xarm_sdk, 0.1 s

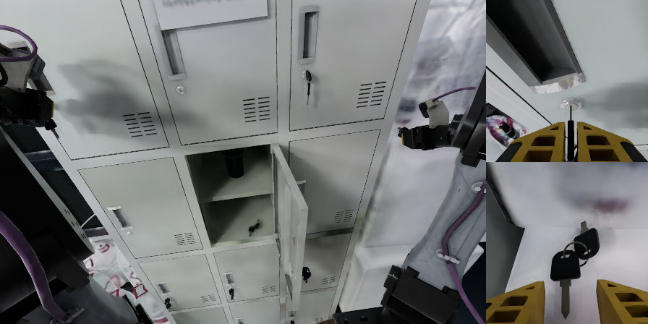R 413 -514 369, 89 6 -45, 8 -100 1, 32. L 350 424 610, 93 14 -35, 1 -94 -35, 4. Camera -140 22 727, 83 -2 -56, -9 -99 -10
right.set_servo_cartesian([413.2, -514.1, 369.2, 178.6, -63.0, 5.6])
right.set_gripper_position(289)
left.set_servo_cartesian([350.2, 423.5, 609.8, -135.5, -60.4, -40.1])
left.set_gripper_position(33)

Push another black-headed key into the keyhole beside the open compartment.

right.set_servo_cartesian([411.3, -508.2, 362.5, 180.9, -62.0, 3.2])
right.set_gripper_position(288)
left.set_servo_cartesian([359.4, 422.2, 609.6, -136.4, -60.7, -40.4])
left.set_gripper_position(0)
